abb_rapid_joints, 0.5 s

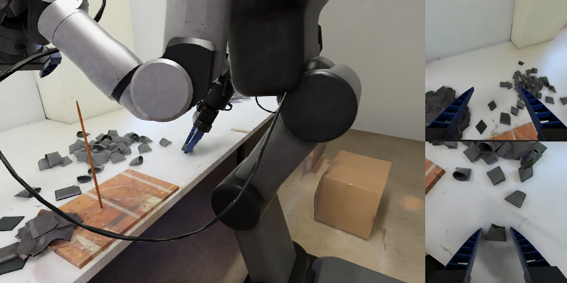R joints -1 -29 53 -116 3 60 -64, 238 -45 3, 43 28 -86, 55 -84 0, 65. L joints -8 15 31 -127 -137 -83 -62, 441 311 264, 79 -23 -57, -30 -95 -3, 102. Camera -209 598 352, 44 -81 -39, -88 -48 0
T_ROB_R: MoveAbsJ [-0.7,-28.7,52.5,-115.5,3.2,60.5,-63.6], vmax, fine, tool0;
T_ROB_R: g_MoveTo 65.1;
T_ROB_L: MoveAbsJ [-7.6,15.1,31.3,-127.0,-137.0,-83.2,-61.9], vmax, fine, tool0;
T_ROB_L: g_MoveTo 102.2;

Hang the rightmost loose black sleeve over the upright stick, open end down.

T_ROB_R: g_MoveTo 0.0;
